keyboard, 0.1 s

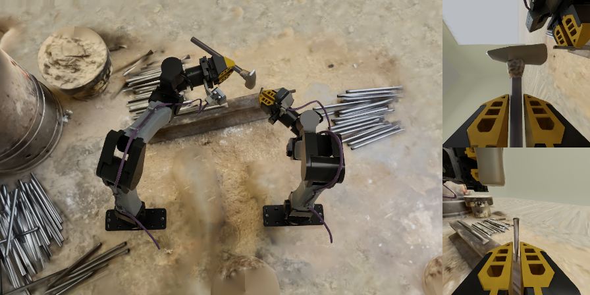R 128 1095 458, -73 -2 68, 68 -3 73, 6. L 24 974 497, 96 0 29, 0 100 1, 17. Camera 1248, 0 97 25, 100 0 0

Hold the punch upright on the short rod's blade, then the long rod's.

R> x6 L> x17
